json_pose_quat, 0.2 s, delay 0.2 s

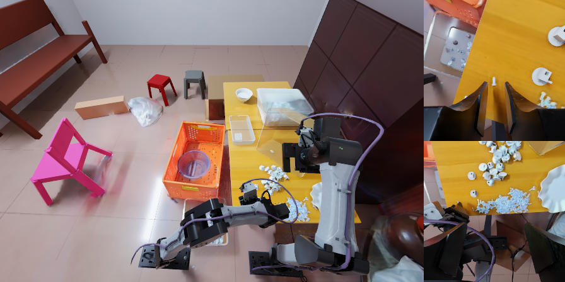R 276 -275 807, 47 -1 -88, -1 -100 1, 87. L 220 -121 539, 67 26 -70, 39 -92 4, 25. Camera -54 16 1371, 62 4 -78, 5 -100 -1
{"right": {"position": [0.276, -0.275, 0.807], "rotation": [0.004, 0.970, -0.003, 0.241], "gripper": 0.087}, "left": {"position": [0.220, -0.121, 0.539], "rotation": [0.061, -0.902, -0.192, -0.382], "gripper": 0.025}}

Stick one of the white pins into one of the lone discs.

{"left": {"position": [0.216, -0.121, 0.524], "rotation": [0.081, -0.906, -0.179, -0.374], "gripper": 0.024}}
